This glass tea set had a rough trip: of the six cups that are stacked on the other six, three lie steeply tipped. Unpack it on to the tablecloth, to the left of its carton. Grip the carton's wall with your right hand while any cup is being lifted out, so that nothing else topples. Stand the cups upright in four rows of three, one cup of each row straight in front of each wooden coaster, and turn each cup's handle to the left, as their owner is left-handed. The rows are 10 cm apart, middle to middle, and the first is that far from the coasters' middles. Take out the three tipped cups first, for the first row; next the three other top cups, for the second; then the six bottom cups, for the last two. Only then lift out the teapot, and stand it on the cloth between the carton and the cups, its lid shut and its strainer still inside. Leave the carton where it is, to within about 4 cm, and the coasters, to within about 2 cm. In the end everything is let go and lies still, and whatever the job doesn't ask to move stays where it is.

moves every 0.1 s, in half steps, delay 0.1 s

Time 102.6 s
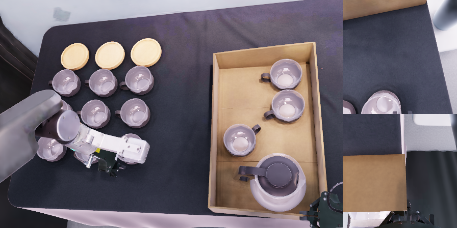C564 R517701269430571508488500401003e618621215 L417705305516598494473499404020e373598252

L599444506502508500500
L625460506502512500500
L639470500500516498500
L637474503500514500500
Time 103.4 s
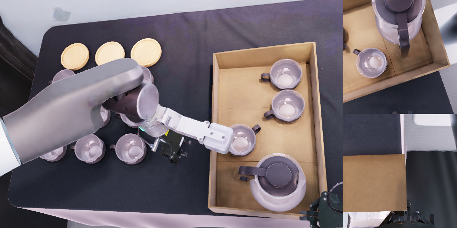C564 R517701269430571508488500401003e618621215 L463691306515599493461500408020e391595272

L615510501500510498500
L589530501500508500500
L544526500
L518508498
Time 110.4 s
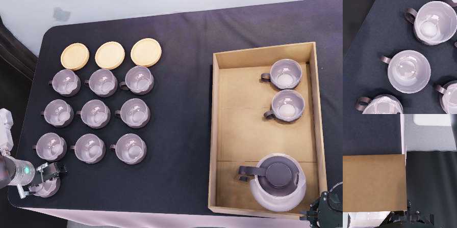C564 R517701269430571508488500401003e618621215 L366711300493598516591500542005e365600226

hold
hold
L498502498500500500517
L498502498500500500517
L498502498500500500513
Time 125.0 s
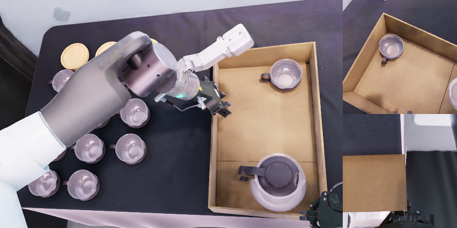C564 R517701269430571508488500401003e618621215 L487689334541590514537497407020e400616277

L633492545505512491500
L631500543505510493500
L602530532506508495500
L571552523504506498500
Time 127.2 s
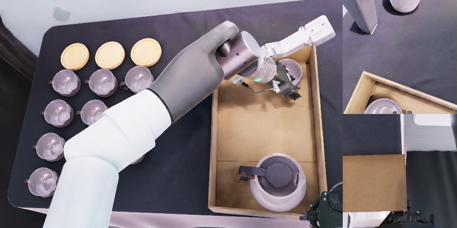C564 R517701269430571508488500401003e618621215 L525707346548586514528500404020e440625285

L500506498500500500481
L500504498500500500490
hold
hold
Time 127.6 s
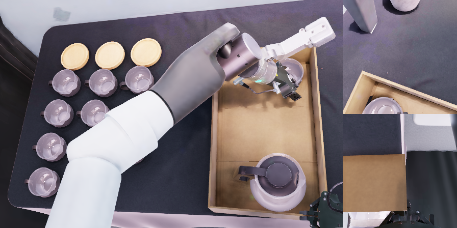C564 R517701269430571508488500401003e618621215 L525708346548586514528500404005e441625285

hold
L500488498
L500472498
L500448502
L503428506
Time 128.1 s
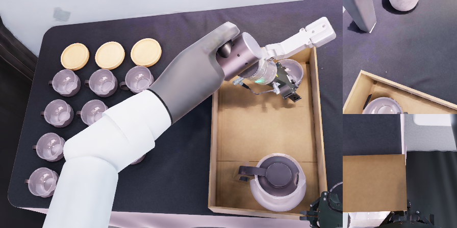C564 R517701269430571508488500401003e618621215 L524706345547587513528500404005e439624285

L496412502
L490402497
L492434501
L500470504
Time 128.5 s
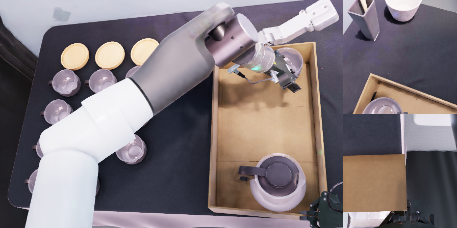C564 R517701269430571508488500401003e618621215 L523690345548587514528500404005e433618287

L502496500
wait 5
L483464490
L466430479
L428436463
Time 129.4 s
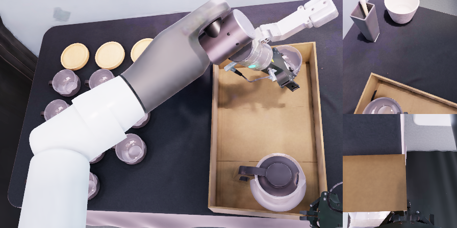C564 R517701269430571508488500401003e618621215 L521685343548587513528499404005e427615287

L398464442502502498497
L378498428
L376512426
L376518422
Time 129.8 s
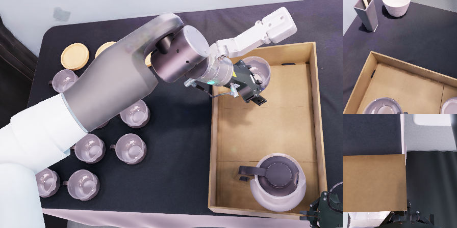C564 R517701269430571508488500401003e618621215 L501679332548586514527500404005e404613280

L376518424498502500497
L382518427
L387516433
L389516431
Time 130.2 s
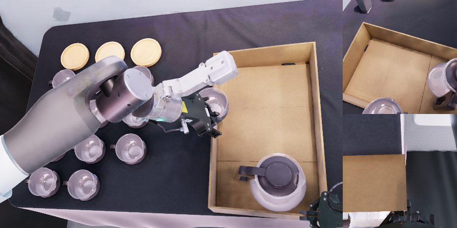C564 R517701269430571508488500401003e618621215 L477682317549586513526500403005e383610264

L384518427
L391518432
L399516438
L404516439500500502497
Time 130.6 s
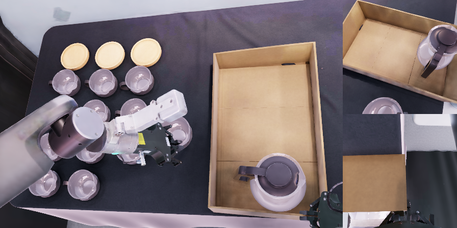C564 R517701269430571508488500401003e618621215 L456685304549586513526500403005e370605243

L404516439
L406516439
L404516439
L399540436496500500497
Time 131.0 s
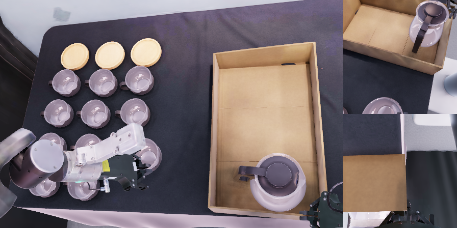C564 R517701269430571508488500401003e618621215 L437687293549586513525501403005e365599225

L395562434
L423584453
L459594472
L488576485
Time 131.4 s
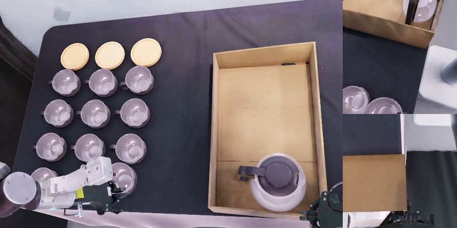C564 R517701269430571508488500401003e618621215 L421700283549586513525501403005e365596216

L495556488
L498534496
L497524494
L500512498
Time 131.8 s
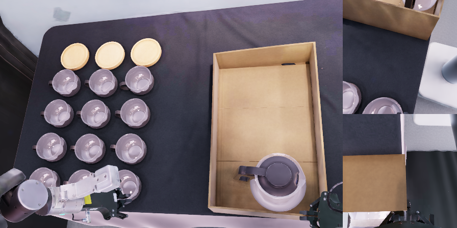C564 R517701269430571508488500401003e618621215 L420709282549587512525500403005e365598221

L500506498
hold
L498502498
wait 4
L498502498500500500517
L498502500500500500517
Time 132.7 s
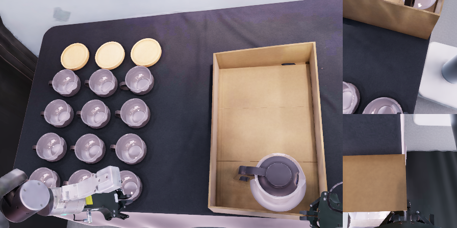C564 R517701269430571508488500401003e618621215 L420710282549587512525499403006e365598222

L498500500500500500513
hold
hold
hold
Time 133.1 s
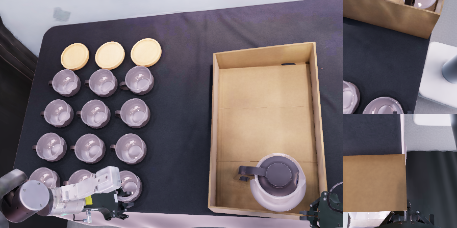C564 R517701269430571508488500401003e618621215 L420710282549587512525499403019e365598222

hold
L498476498
L494452497
L519432510501506492500
L546426516501512486500
L587438526501520474500
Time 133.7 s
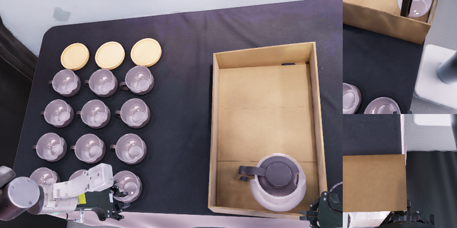C564 R517701269430571508488500401003e618621215 L422701281552585509522497402019e365597219

L616452531501526466500
L622466530498530464523
L617470529500530462523
L611474529500526462516
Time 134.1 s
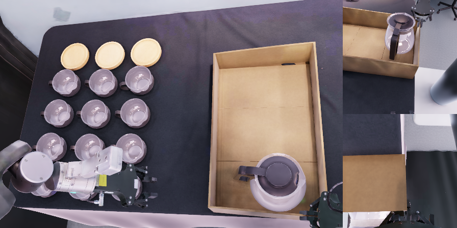C564 R517701269430571508488500401003e618621215 L444692286572570497502493400033e366602230

L609476525500524464500
L613476525502524464500
L619474524502524462500
L609476523501520466500e551562569
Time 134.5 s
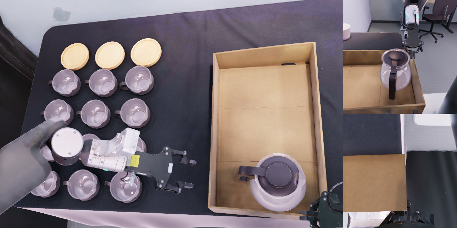C564 R517701269430571508488500401003e618621215 L467686291586548483483496401042e372611247

L595480521501514474500e548558554
L554488513500506484500
L518496502
hold
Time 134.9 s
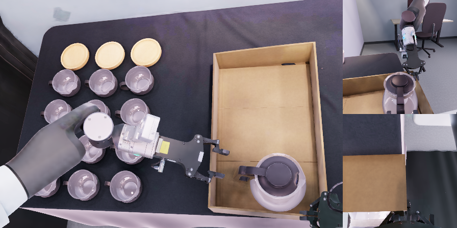C564 R517701269430571508488500401003e618621215 L481683293591534476474500403042e380620257

hold
hold
L520522498
L538546494
L529538489
